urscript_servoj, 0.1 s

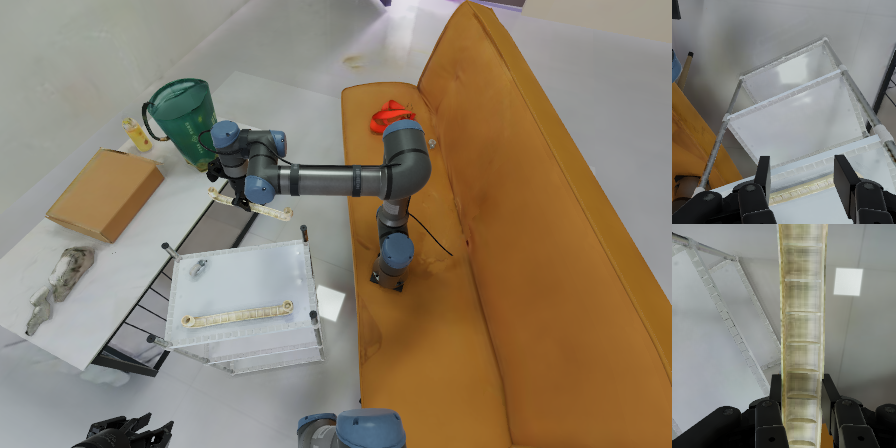R joints -69 -94 -83 -92 94 17, 527 -298 343, -1 7 -100, 6 -100 -7, 27. L joints -65 -75 -76 -127 72 -69, 360 314 505, 3 -34 -94, 100 7 0, 45. Camera 36 181 1231, 18 -49 -85, -94 -34 0
servoj([-1.1959, -1.6342, -1.4461, -1.6129, 1.6491, 0.2951]) # right
rq_move(175) # right
servoj([-1.1335, -1.3064, -1.3212, -2.2163, 1.2562, -1.2014]) # left
rq_move(125) # left

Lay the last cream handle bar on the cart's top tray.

servoj([-1.0211, -1.6603, -1.3562, -1.6749, 1.6545, 0.3385]) # right
rq_move(255) # right
rq_move(126) # left
